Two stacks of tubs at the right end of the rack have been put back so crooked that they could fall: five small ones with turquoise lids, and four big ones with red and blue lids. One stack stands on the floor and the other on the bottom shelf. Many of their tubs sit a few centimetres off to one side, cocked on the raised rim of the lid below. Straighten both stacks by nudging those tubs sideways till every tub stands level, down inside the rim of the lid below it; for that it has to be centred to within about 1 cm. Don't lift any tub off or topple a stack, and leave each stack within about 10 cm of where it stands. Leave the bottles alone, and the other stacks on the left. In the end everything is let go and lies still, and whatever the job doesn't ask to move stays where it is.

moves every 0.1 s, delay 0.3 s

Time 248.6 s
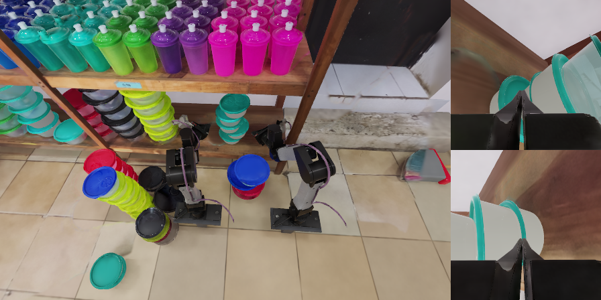C557 R528722421472537589550585480000 L467707423525505597563424488000

hold
hold
R490499504500499500500
R480498507500496500500
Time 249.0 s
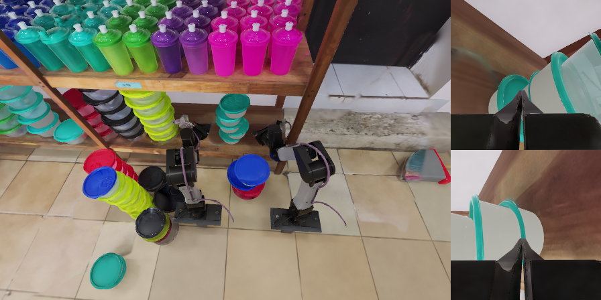C557 R528722422472537588549585480000 L468707423526505596563424487000

R478496510501496500500
R475490511502495501500
R477491509502496501500
R479494508502496500500
R479497507501496500500 L504499501
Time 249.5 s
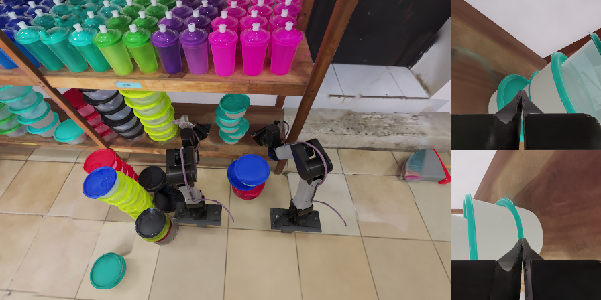C557 R525724423470538587550585480000 L468707423526505596563424487000

R479496508502496500500 L508499501500502500500
R479495508502497500500 L514499503500503500500
R478495507502496500500 L517499504500504500500
R482492506503497501500 L517499506501504500500
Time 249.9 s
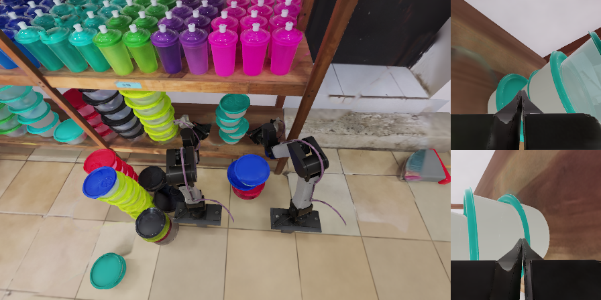C557 R520725424467539586550584481000 L469707423527505596563424487000

R486491506503498501500 L514497507
R490489505503499501500 L511495509502502500500
R490489505503499501500 L510494510
R490488505503499501500 L509493512503501500500
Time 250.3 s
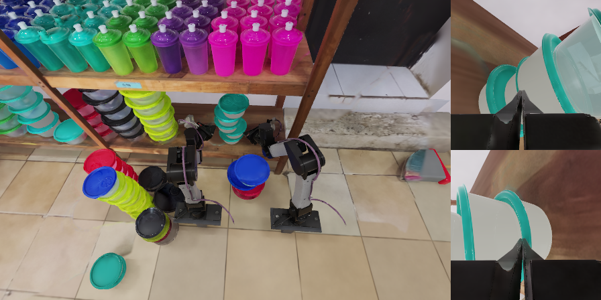C557 R517727425465540585551584482000 L476710422533507594562423484000

R490488505503498501500 L511493512504501500500
R496489503503499501500 L508492512504501500500
R504493499502501500500 L506492511503500500500
R519487497502504503500 L501490510503499500500
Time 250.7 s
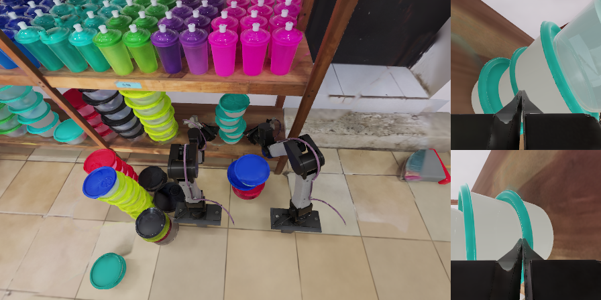C557 R516727426465539585551584483000 L480712423537508593561423482000

R531478495502507506500 L501490509
R529478493502506506500 L500490509
R526467497504507509500 L500490509
R521462497504508512500 L499490508
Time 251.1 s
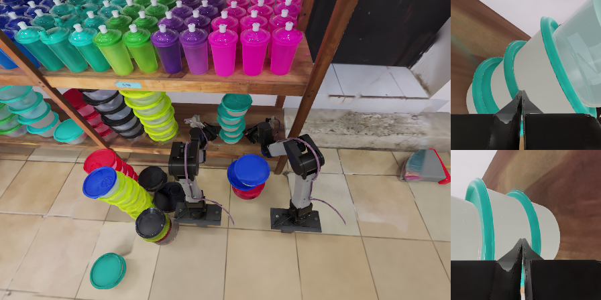C557 R516725426464537586549585484000 L482713424538507592561423481000

R520459497504508514500 L499490508
R519454499505509515500 L491490505502497500500
R517454500504509515500 L484491502501495500500
R516453501504510516500 L477492499501494500500
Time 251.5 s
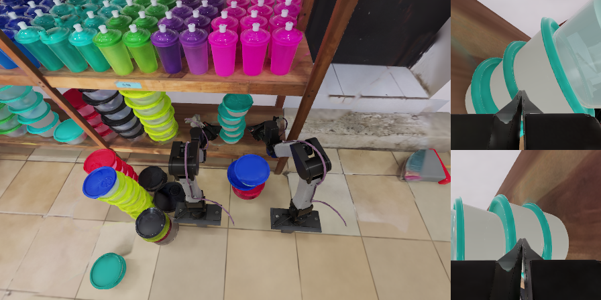C557 R522715427468530590540590484000 L483712424538507592561423480000

R515464501503509512500 L480490499502495500500
R515452506505511514500 L477477499497495497500
R515438510506512517500 L475468499492496494500
R513429511508513518500 L486448505492496491500
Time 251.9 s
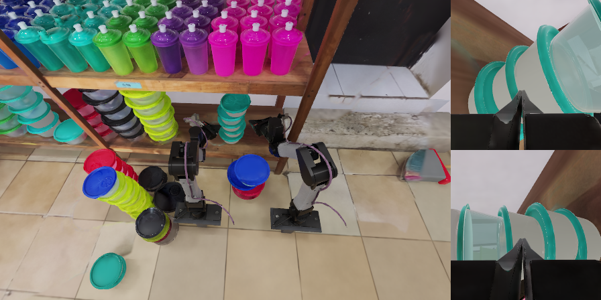C557 R524702427469522593525596486000 L480711425536507593562423482000

R513428510509513518500 L503437509494498489500
R512452505506510513500 L508452506498499492500
R509473501503507508500 L505469502501499495500
R507486498501504504500 L500486499
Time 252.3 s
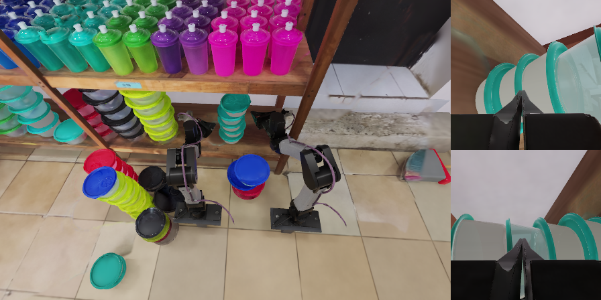C557 R526687431476513596509599488000 L475706426531520593558418498000

R506487497502503502500 L498490498
R506487497502503501500 L498488499
R506487497502502500500 L498488499
R505488497 L498489499
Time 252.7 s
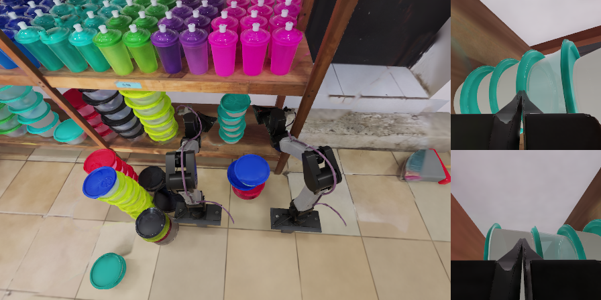C557 R528681433480510597500600490000 L477700427533521592553415500000

R503491498 L498491500
R502496500 L498496500
hold
hold
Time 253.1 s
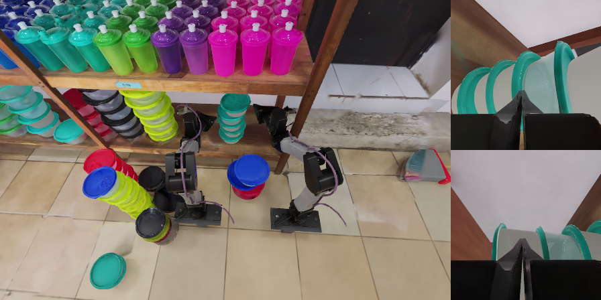C557 R529678432481508598499600492000 L477697427532519593553415499000

hold
R492500501500499500500 L506501504500502500500
R483501501500497500500 L514500507500504500500
R478502501500496500500 L517501509500504500500
R477507502499496499500 L517507509498505500500
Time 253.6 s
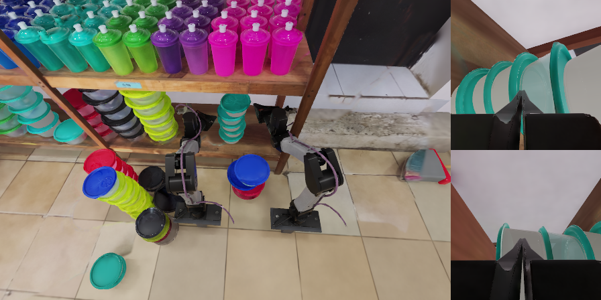C557 R529678432481508598499600492000 L477696427532519593553415499000

R481514504498497499500 L510513506497503500500
R484518505497497499500 L506512505497502500500
R488519504497498499500 L505511503497502500500
R488516503498498499500 L505511503
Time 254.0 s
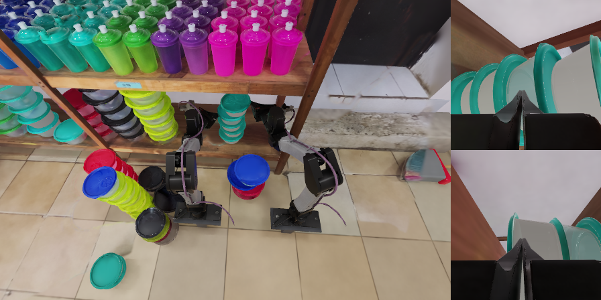C557 R523674431478505597499600495000 L480694429535517592553415495000

R487515503498497499500 L505511502
R487516503498497499500 L505511502
R487516503498497499500 L504509501
R486515503499497499500 L502505501
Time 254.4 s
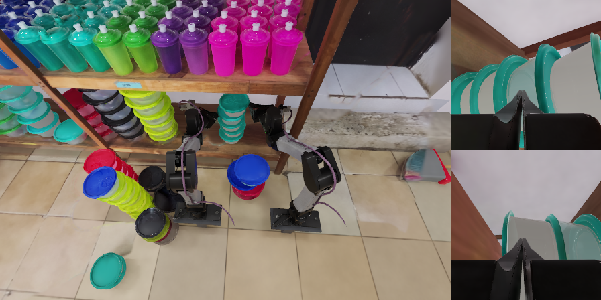C557 R521676431477506597499600494000 L481694430536517592553415495000

R486514503499497499500 L501502500
R489514503498497499500
R491514502498498499500
R492513502
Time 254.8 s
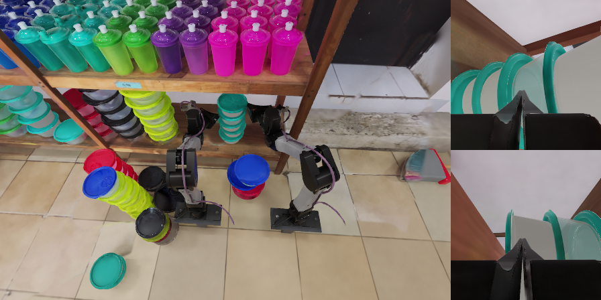C557 R519677431475506597499600494000 L481696430536519591553415497000

R493514502
R493513503
R493514503
R495512502
R497507500
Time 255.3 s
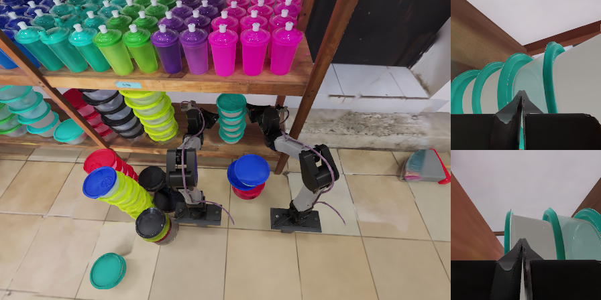C557 R518677432475506597499600494000 L481696430536519591553415497000

R498502500
R499502499
hold
hold
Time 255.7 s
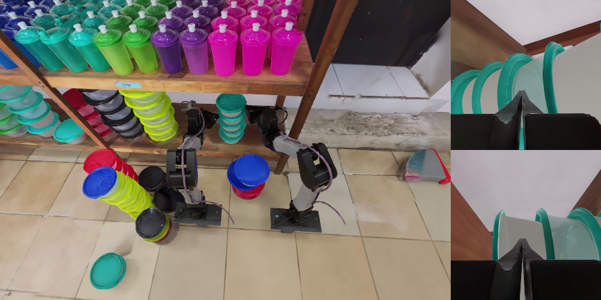C557 R516680432474507596500600492000 L481696430536519591553415497000

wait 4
R500502500
hold
R511500500500502500500 L494499500500498500500
R522499501500504500500 L488498500500497500500
R530512499499504494500 L482499499501495501500
R534523496499502489500 L478500497501494501500
R529522494500501488500 L477501497501494501500
R521522491501499487500 L478507494501494502500
R515527489501497485500 L480514491501495503500
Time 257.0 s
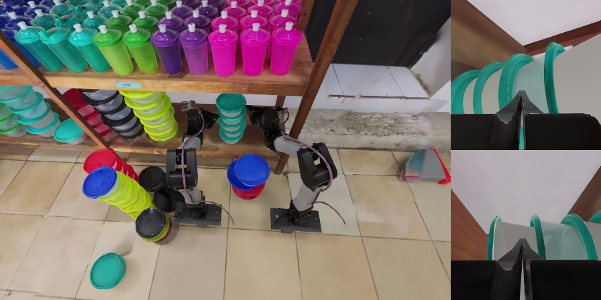C557 R520684433476510597503600491000 L480696430536519591553415497000

R514533489500497484500 L480518489501495503500
R512539492500497483500 L485521490501496502500
R509545494499497483500 L491523492
R508552495497498482500 L494527493498499500500
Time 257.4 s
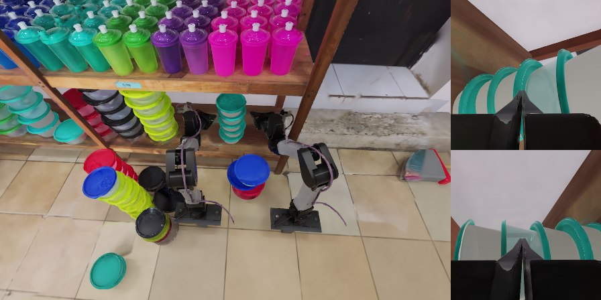C557 R526693431476513596516598491000 L476698430532519593554416498000

R505554498496497482500 L498531496495499499500
R502551502498495482500 L502530497495500499500
R500545502498495484500 L503525497496500498500
R495539506498493485500 L506520497496500498500
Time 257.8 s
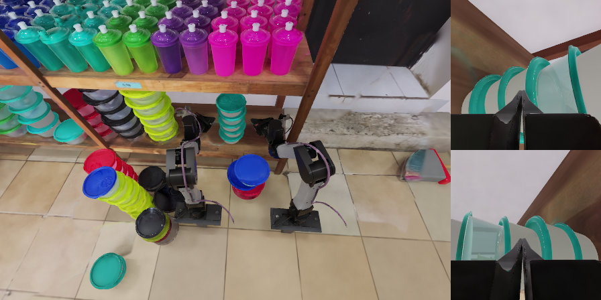C557 R527705429475516595531595492000 L474702429531516594555416496000

R491528510499492488500 L510517496496501498500
R489517514501492490500 L510514496497501498500
R487504512502494494500 L507512497497500498500
R487498507502495497500 L506511497497500498500
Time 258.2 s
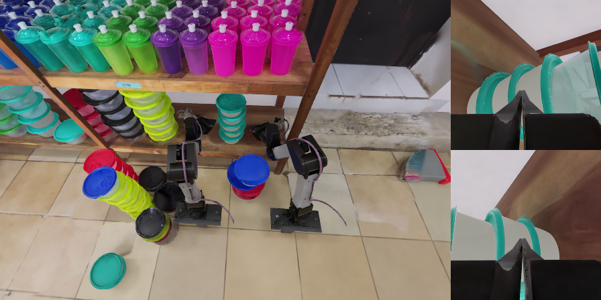C557 R525721430472524593547588492000 L476707430532517593554416497000

R486497504501496499500 L505509497
R488499502500497499500 L502507497
R490499502500498500500 L501506498498499499500
R491499502500498500500 L500506498
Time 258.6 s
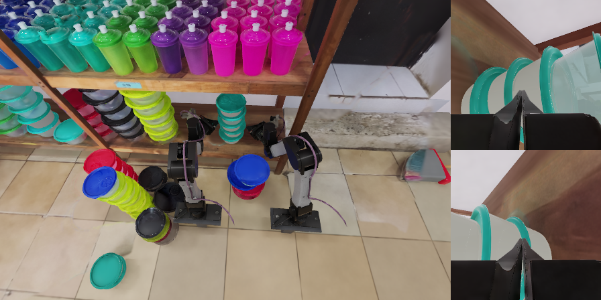C557 R521724433467524591552585496000 L479709430535518592554416495000

R492499502 L500506498
R492498502500498500500 L500505498
R492498502 L499505499
R493498503 L498505499
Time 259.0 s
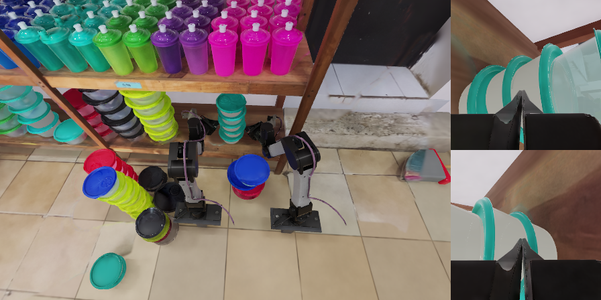C557 R517724432465524590553585498000 L481709430536518591554416495000

R493497502 L498505499
R495497502 L498504499
R496497502 L498504499
R497497503 L498504498
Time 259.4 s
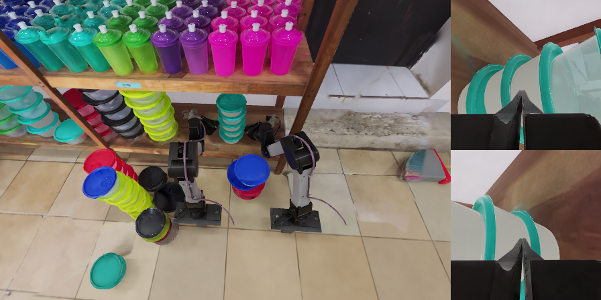C557 R516724432464524590553585498000 L481709430537518591554416495000

R497497503 L498504498
R498497502 L499504498
R499498501 L499502499
hold
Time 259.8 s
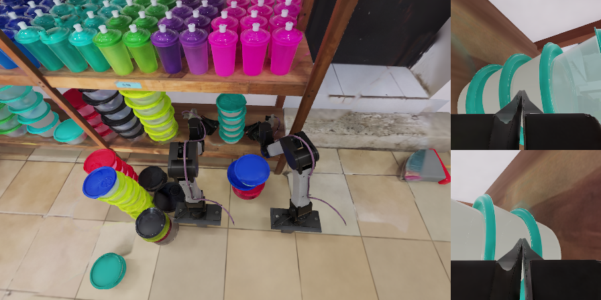C557 R515724432463525590553585498000 L481710430536518591553415496000

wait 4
R512497499500502500500 L492499499500498500500
R523494498500505499500 L484498498500496500500
R522489484498507494500 L481500492498496499500
R519484469497509489500 L480500488496497497500
R516476466499509487500 L483497486496498496500
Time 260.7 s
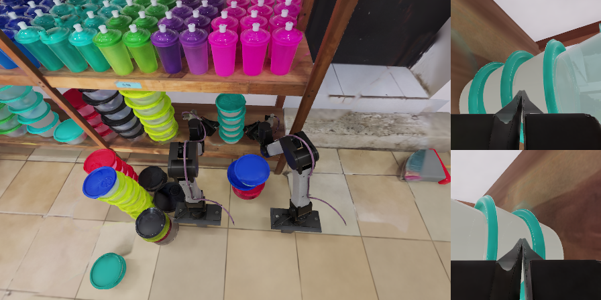C557 R515724433463525590553585498000 L481711429536520591553415498000

R512473464501509487500 L490496483496501495500
R515480462499510486500 L496499480495503494500
R517484459498512486500 L499502477493504494500
R517487472500510490500 L500499483496503495500
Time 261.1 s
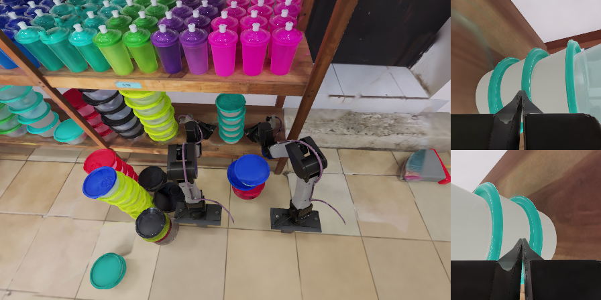C557 R517722426469533589559580491000 L475714426531525592552414505000

R520487473500511492500 L501497484497503495500
R523491467497512491500 L501500482495503494500
R522489459496512491500 L500503478493503493500
R519486473500511496500 L500499484496503494500
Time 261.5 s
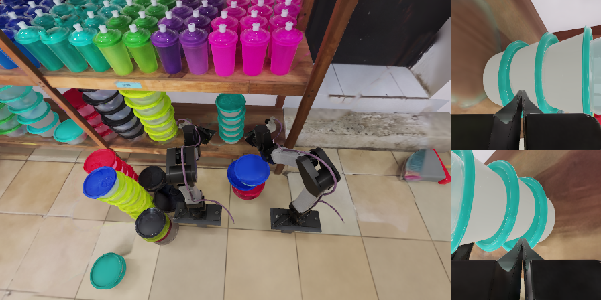C557 R517715413479539590568571485000 L475718420534532589547413513000

R524488475500512499500 L502499484497503494500
R528495469496513500500 L503502481495504494500
R529493461495513502500 L503505477493504493500
R523490474499511504500 L502500484496503494500
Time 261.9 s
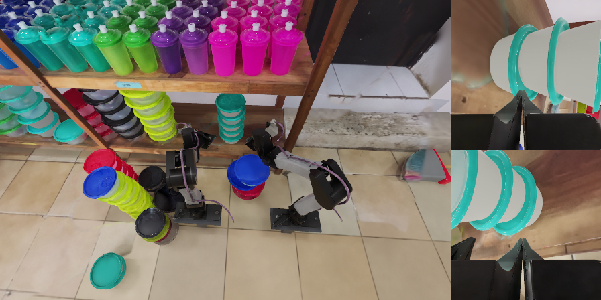C557 R520711402488545589573564477000 L475722414537537585543412520000

R528496478498512508500 L503501483496503494500
R535505475494512511500 L504504479494503493500
R535508474493511511500 L504505478493503493500
R536510479494510517500 L505507476492503492500
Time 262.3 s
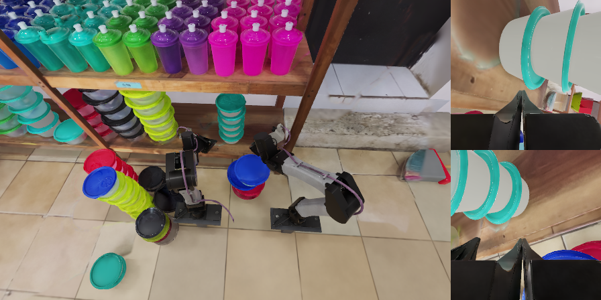C557 R525707392494549587570564468000 L476726408541542581539412526000

R537518482492508520500 L506509474491504491500
R529521485492505515500 L505505480493503492500
R522526487491501516500 L506504480493503492500
R523533489490499517500 L507505479492503492500
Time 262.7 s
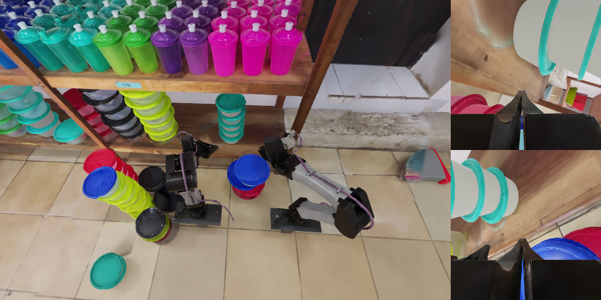C557 R536707386497554584558569458000 L477731401544548576534413535000

R522533489491499515500 L506506480493503492500
R515534488491495515500 L505504481493503492500
R513536489491493516500 L505505481493503492500
R514541488490492515500 L506507480492503492500
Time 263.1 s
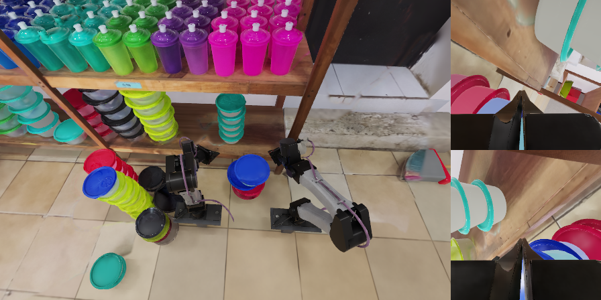C557 R546712384494559580545573449000 L479735395549553570530415544000

R508547484488490514500 L507508480491503491500
R503549482488488513500 L507509480490503491500
R502550481489488513500 L507510479489503491500
R499535482492490509500 L505505485493502493500
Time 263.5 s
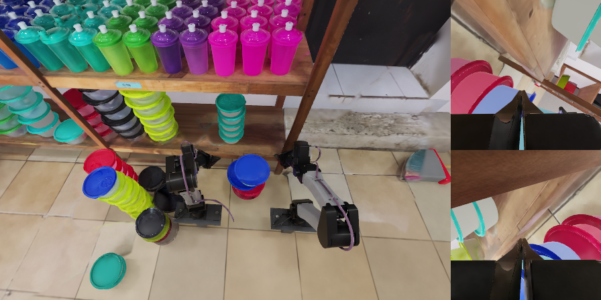C557 R555723384484565574531575441000 L481739388553556564525418551000

R495534479492490510500 L505504486493502493500
R495535480493490511500 L505505485492502492500
R496546476489491512500 L505507481490502491500
R492547470488491513500 L506508480489502491500
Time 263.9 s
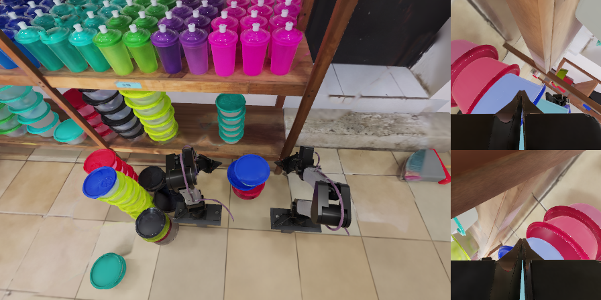C557 R557735381471570565527571435000 L482743382557559557522422558000

R489543469490491514500 L506507480489503491500
R488538470491492514500 L506505482490503491500
R485535467491493516500 L506504482491503491500
R484530468492494516500 L505503484492503492500
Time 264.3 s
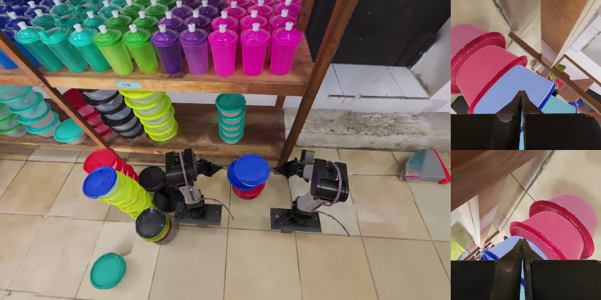C557 R556749378459573555524567430000 L484746377561562549518428567000

R484525469492495515500 L505503484493503492500
R487515474495497512500 L504500489496503493500
R489509478496498511500 L503498491497503494500
R490507480497499510500 L503498491496502494500
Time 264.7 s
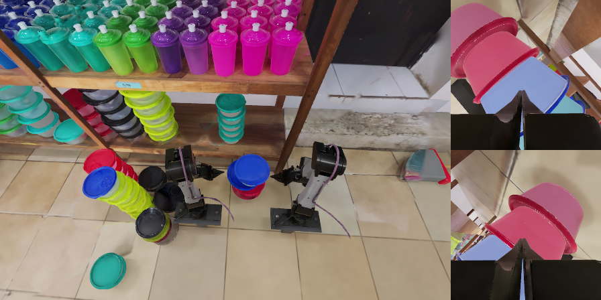C557 R554760372447571546520563425000 L485749372565564541516436575000

R490507480496499510500 L502498493497502494500
R492505482497499509500 L501497496498502495500
R493504484497499508500 L501496497499502495500
R494502488499500506500 L501495500500502495500
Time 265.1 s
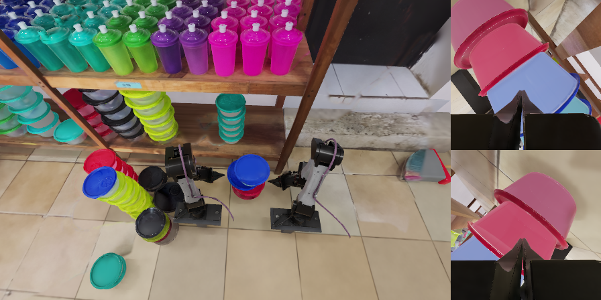C557 R550766367439568540515560422000 L486751368569564535515441580000

R495502490499500506500 L501495501500501495500
R495502490499500506500 L500494502500501495500
R495501489498500506500 L500494503501501496500
R497498493500500505500 L499494505502501496500
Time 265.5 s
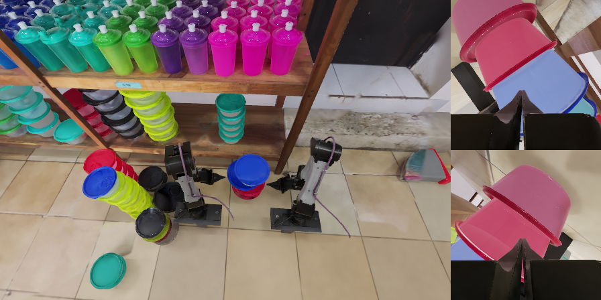C557 R549769364434566538512558420000 L487752365570564531514445582000

R499496495501500504500 L499493507503500497500
R499496496501501503500 L499493507503500497500
R499496495 L499492507503500497500
R499496494 L499492507503500497500
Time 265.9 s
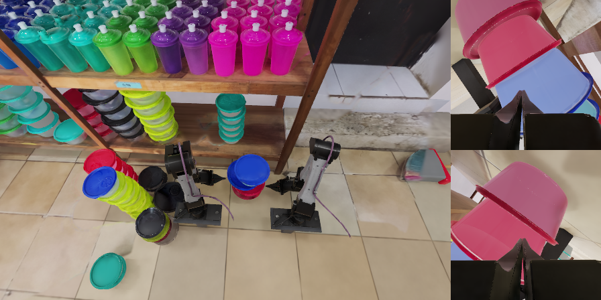C557 R547771362432564536510557418000 L487753363571564529514447584000

R498496493 L499493507503500497500
R498497494 L499495506503500498500
R498498495 L499497503
R500499498 L500498501
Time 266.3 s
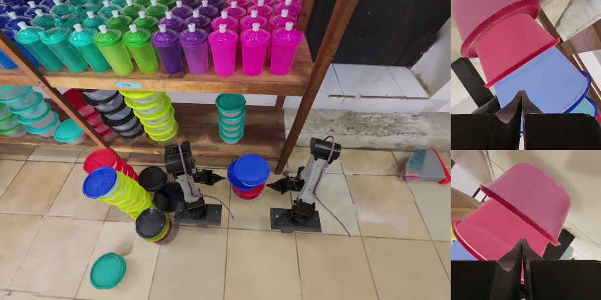C557 R548770363432563537509558419000 L487752364572563529513446583000

hold
hold
hold
hold
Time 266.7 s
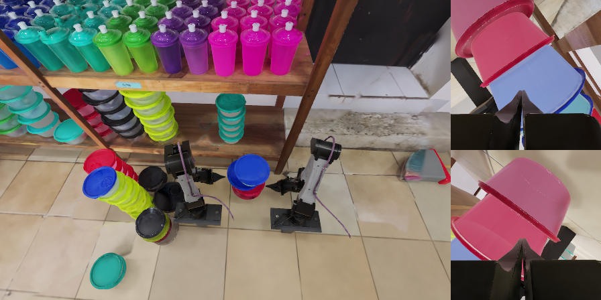C557 R547769362431562537508558419000 L487751365573561530512444582000

R490501503500495499500
R481502505500491499500 L501500501
R476502505500490500500 L509500502500505500500
R480502509499492500500 L518501503500509500500
R488503508498496500500 L521503504500509500500
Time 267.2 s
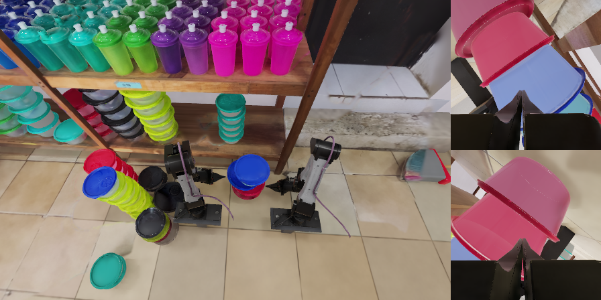C557 R546769361430562535511558419000 L487751365573561530512444582000

R493503505 L521506501498507500500
R497503503497501499500 L519508498495505500500
R497503503 L518509497495505500500
R498503502 L517511498495505501500
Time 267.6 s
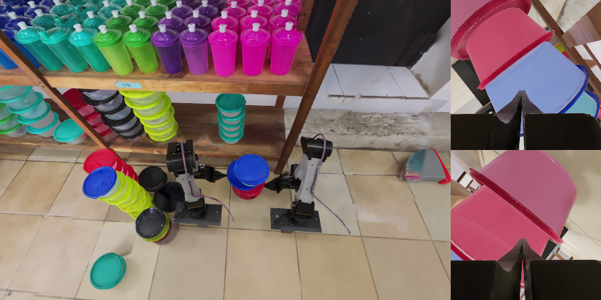C557 R540769362426561529519560422000 L492750367576560526520441578000

R498503502 L517511498495505501500
R498503502 L514510498496503501500
R498503501 L511509498496502501500
R503502501498501500500 L506508498496501502500
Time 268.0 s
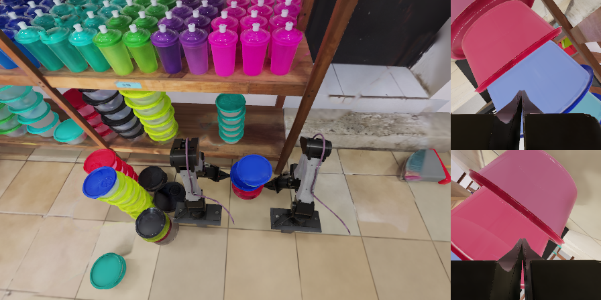C557 R540769362427561529518559421000 L498752367578560520526441577000

R507501500499503500500 L503508498496500502500
R520493498501506499500 L502507498497499502500
R531486494503509499500 L501507497497499502500
R530472494508506498500 L501507497497499502500
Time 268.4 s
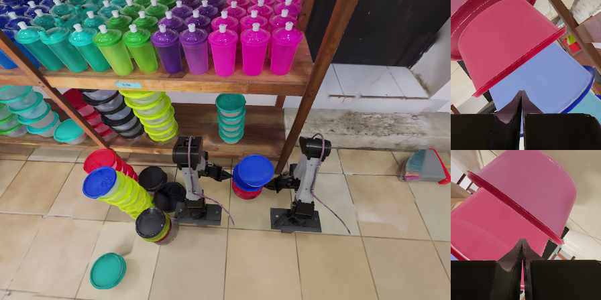C557 R539770362427562528518558420000 L501753367579559517528442576000

R524462496513501497500 L501507496497500502500
R516466500514498497500 L501506497497500502500
R511464501515497497500 L500504498
R506461497511498498500 L500502499
